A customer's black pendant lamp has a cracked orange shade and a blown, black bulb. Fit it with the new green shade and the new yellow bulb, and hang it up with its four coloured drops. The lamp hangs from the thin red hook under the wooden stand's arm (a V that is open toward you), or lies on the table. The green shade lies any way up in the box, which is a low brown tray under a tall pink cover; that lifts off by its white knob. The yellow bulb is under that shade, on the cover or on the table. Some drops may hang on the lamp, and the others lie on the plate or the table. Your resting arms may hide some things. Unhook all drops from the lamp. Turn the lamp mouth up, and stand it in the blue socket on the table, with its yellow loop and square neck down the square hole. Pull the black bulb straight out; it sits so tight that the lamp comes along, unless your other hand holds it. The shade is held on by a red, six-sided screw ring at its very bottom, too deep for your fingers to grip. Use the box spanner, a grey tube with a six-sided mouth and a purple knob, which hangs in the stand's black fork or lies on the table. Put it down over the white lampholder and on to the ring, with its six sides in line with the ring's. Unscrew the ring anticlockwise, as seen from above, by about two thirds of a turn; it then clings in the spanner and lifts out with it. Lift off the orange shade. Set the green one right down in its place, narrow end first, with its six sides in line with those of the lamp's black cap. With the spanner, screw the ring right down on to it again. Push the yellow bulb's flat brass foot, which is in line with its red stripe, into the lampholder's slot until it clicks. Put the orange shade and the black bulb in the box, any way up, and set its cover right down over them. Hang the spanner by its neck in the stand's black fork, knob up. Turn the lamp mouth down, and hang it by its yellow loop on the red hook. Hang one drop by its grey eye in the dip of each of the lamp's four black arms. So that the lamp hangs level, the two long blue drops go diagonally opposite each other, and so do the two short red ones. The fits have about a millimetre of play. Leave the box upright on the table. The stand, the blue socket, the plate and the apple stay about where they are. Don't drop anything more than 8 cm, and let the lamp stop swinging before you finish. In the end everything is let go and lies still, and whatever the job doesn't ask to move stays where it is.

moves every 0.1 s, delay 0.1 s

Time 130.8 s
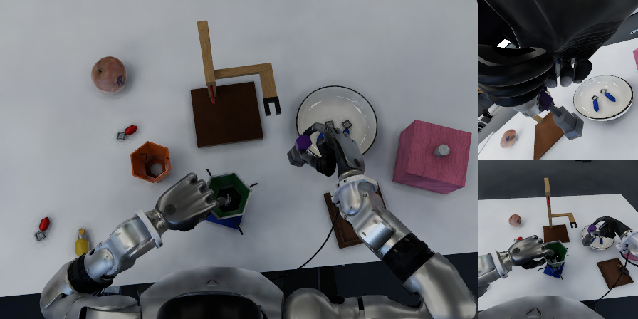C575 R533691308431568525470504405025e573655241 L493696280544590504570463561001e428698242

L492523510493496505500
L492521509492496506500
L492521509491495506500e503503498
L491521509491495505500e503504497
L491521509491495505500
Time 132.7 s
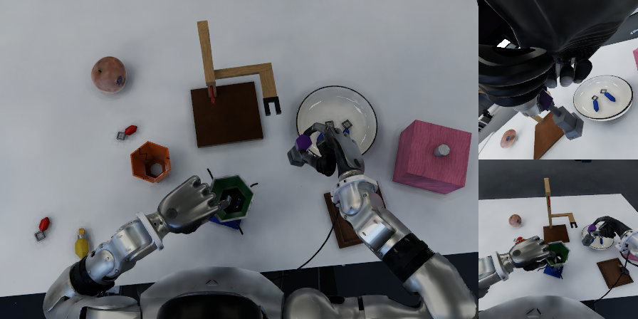C575 R533691308431568525470504405025e573655241 L494695279546589506571459557001e429699241

L497506507497498501500
L498504505
L499503502
L499502501
L499502501
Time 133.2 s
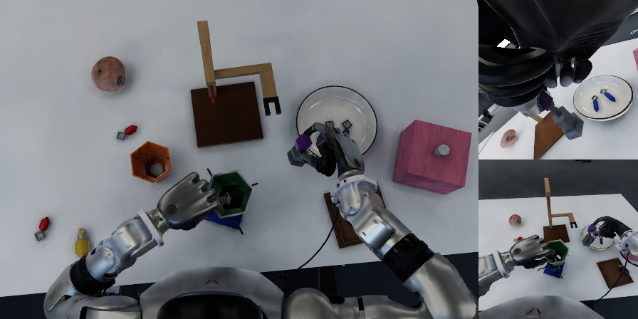C575 R533691308431568525470504405025e573655241 L493696281546589506570460558001e429699242

L498499502497503502500
L497496504496507504500
L495495506495509505500
L494494506496510503500
L492496505498509500500
L491498504500507499500
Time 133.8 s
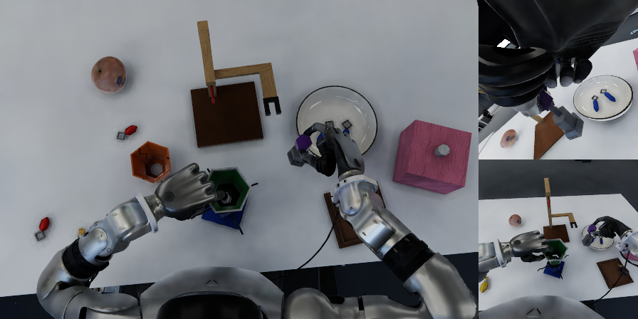C575 R533691308431568525470504405025e573655241 L491695283540592496578468553001e427695247

L495497503501504498500
L499496502501502498500
L501495501
L501495501
L501495501
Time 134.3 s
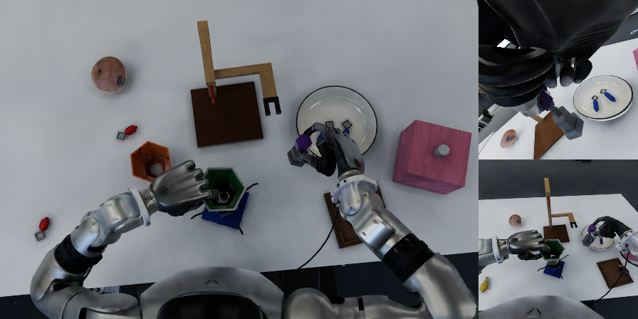C575 R533691308431568525470504405025e573655241 L489696284539592493581469550001e426693247

L501495501
L501496500
L501498500
hold
hold
